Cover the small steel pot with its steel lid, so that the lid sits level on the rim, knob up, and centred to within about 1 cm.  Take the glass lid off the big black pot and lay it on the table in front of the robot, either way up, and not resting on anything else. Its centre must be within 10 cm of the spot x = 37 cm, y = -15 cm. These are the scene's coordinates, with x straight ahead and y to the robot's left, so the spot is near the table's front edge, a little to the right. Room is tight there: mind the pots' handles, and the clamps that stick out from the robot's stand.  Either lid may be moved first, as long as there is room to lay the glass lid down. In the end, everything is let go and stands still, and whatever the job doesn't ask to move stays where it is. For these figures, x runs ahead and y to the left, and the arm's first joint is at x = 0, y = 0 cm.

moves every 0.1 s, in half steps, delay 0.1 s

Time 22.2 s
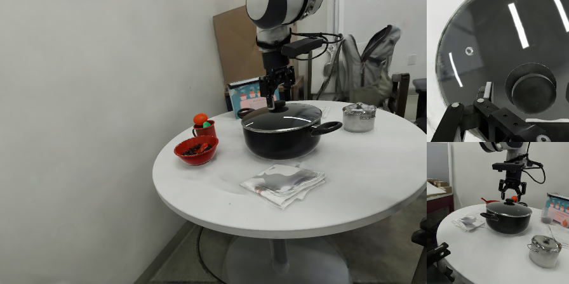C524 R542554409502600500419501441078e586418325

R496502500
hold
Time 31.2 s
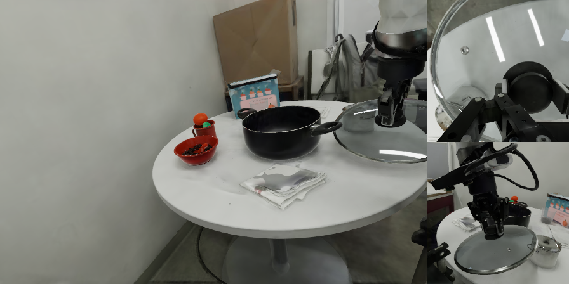C524 R596564369520595523421529446047e601404311

R458530485485498506490
R467528486482498504490
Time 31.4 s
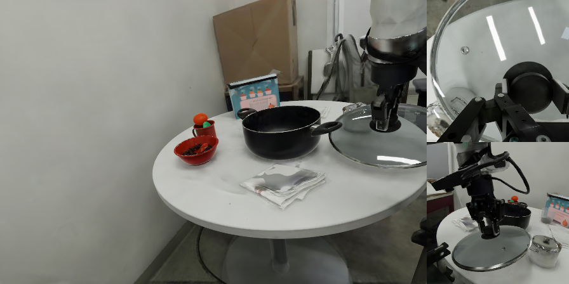C524 R593565368519596520421527445047e599405312

R476526486481498505490
R485524488481498505490
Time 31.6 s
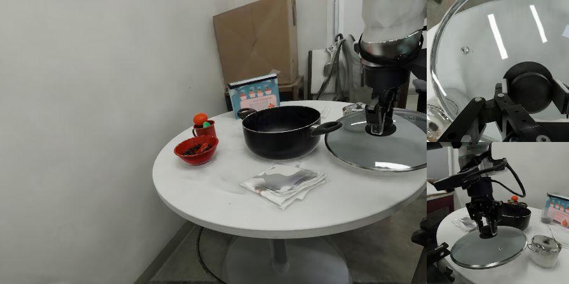C524 R589567367517597515420523444047e599406314

R495522491480498503490
R502520495480498503490
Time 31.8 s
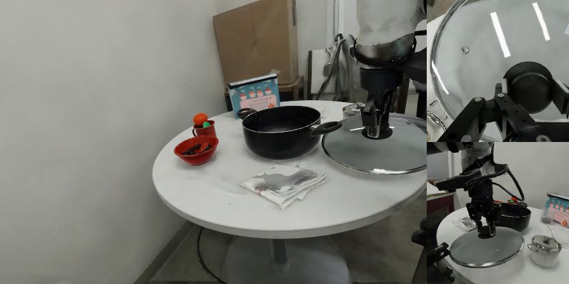C524 R588569367516598511420519444047e600406316

R503520497480498503490
R505518502481498505490
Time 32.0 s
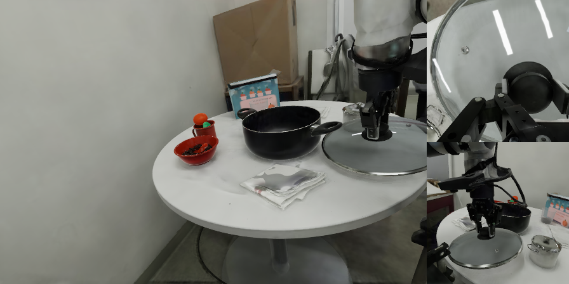C524 R589570366515599506419516443047e602407317

R507520508481498505490
R508522516482498509490
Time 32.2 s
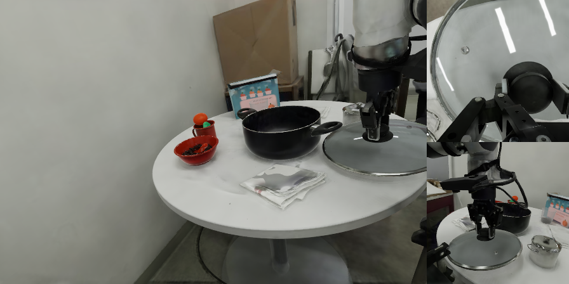C524 R589570367513599502419512443047e604407319

R510524522483498511490
R511528524488498513490
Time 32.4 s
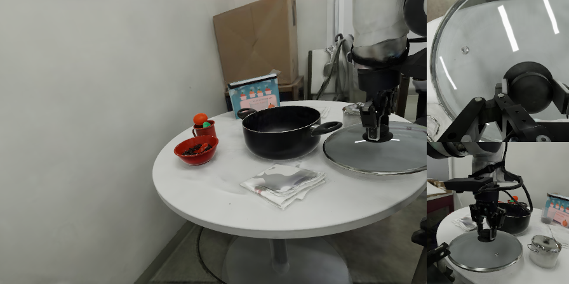C524 R590571368511599500419509443047e606408320

R510530522492498514490
R506526515496498512490
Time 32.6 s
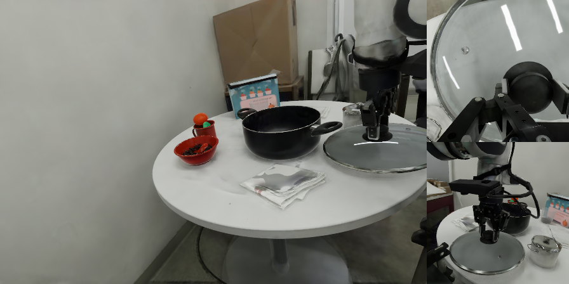C524 R592573370508600497418505443047e609409323

R498526511500496513490
R493526509503496514490
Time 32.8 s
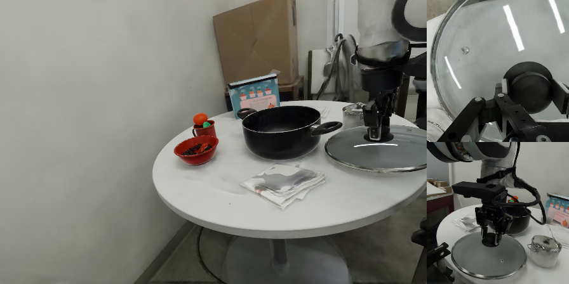C524 R593574370506600497418504442047e610410324

R490522508502498512490
R491524503502498510490
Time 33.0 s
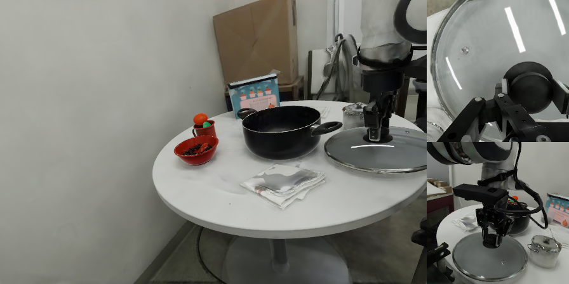C524 R593575371504600498419502442047e611411326

R492524503503498508490
R492526503503498508490
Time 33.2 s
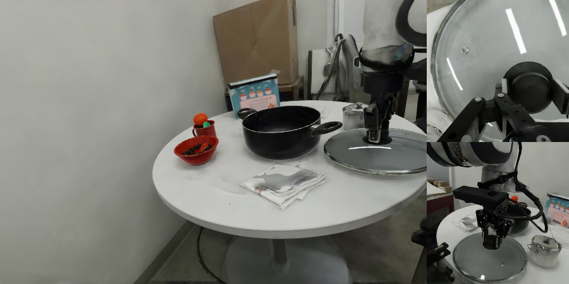C524 R592576371503600499418501442047e611412327

R494522502502498506490
R497516503
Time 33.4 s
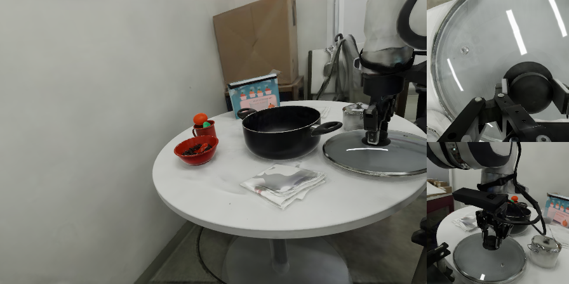C524 R592577371501600499418501442047e611413328

R500512504
R498508507
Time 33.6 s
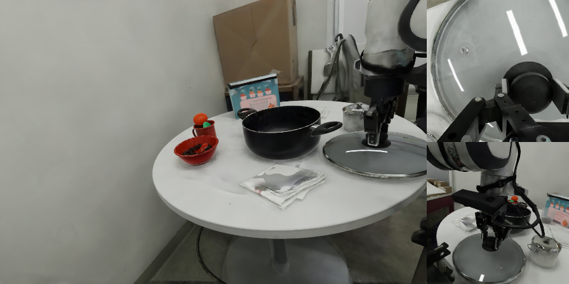C524 R592577370501600499418500443047e611413329

R498508507
R498508507
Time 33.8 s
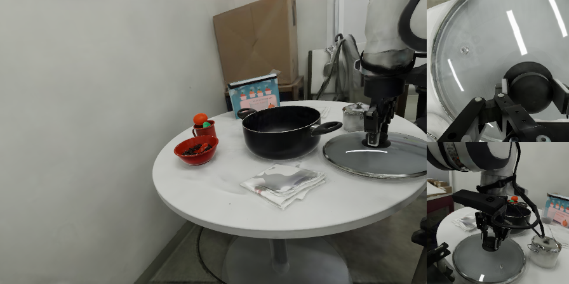C524 R592577371501600499418500442047e611413329

R500508504
R499506503
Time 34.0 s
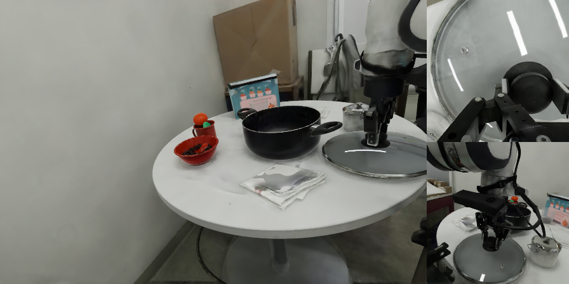C524 R592578371500600500419500442047e611414330

R498504501
hold
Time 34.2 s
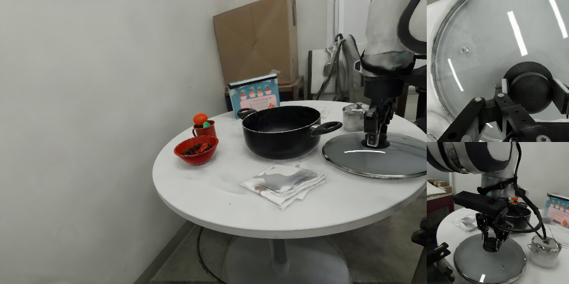C524 R592579371500600500419500441047e611414330

hold
hold
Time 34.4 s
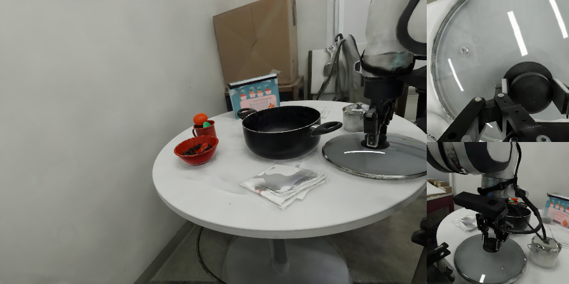C524 R592579371500600500419500441047e610414330

hold
hold
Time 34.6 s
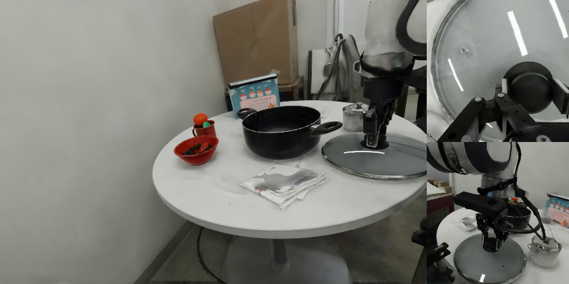C524 R592579371500600500419500441047e610414330

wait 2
R502500499
R500502500
R500502500500500500523
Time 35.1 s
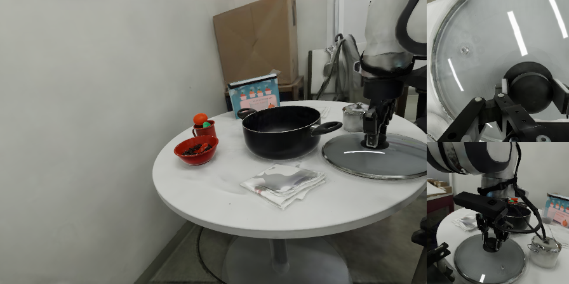C524 R592579371500600500419500441047e610414330

R499502498500500500523
R499502498500500500523
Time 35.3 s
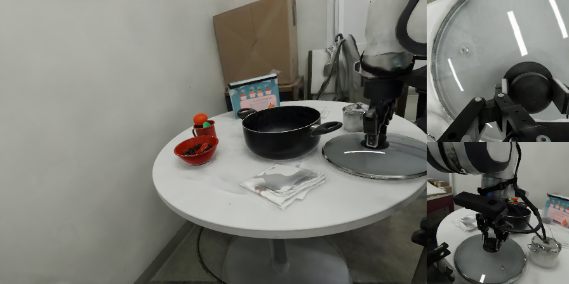C524 R592579372500600500419500441054e610414330

R501502497500500500516
R502504495497500499507
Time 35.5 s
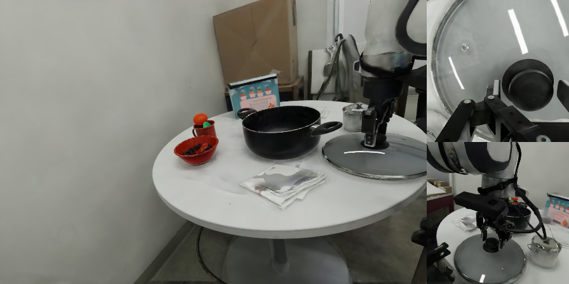C524 R591578372500600501419500441070e610414330

R502504493
R502504493
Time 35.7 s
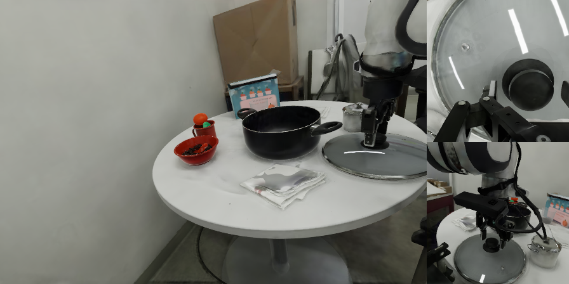C524 R592578372500600500419500441070e610414330

R502504493
R502504493
R502504493
R500504496
R500502496
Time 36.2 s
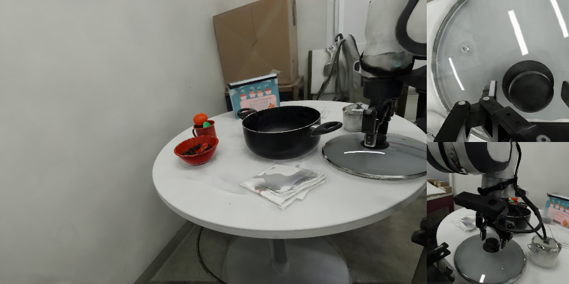C524 R592579371500600500419500441070e610414330

R499480498
R497458499
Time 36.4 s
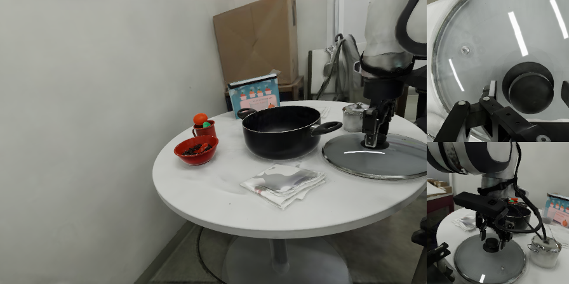C524 R592579371501600499419500441070e610414330

R498416501
R503376503
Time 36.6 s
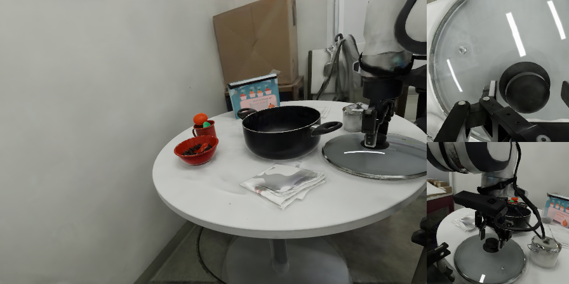C524 R590577371500600498419499441070e612412328

R509348501
R518334496
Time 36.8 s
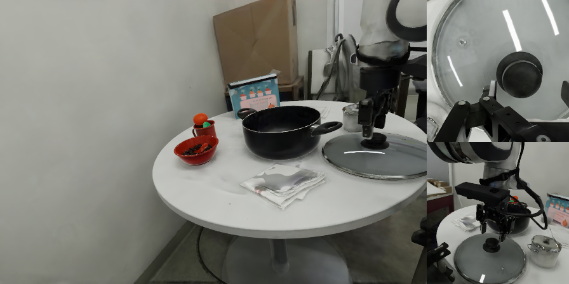C524 R589568373499600498418498442070e615407321

R522350490506498498500
R520372486505498496500
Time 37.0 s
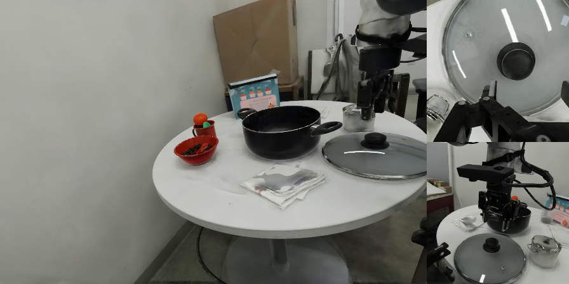C524 R589557373498600498418497442070e615402310

R518416485505498496500
R517450487
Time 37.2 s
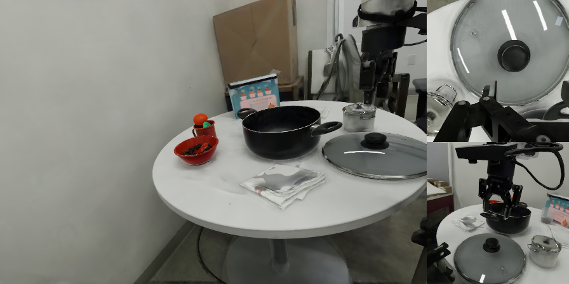C524 R590549372499600498418498442070e613399301

R514478491
R511490494
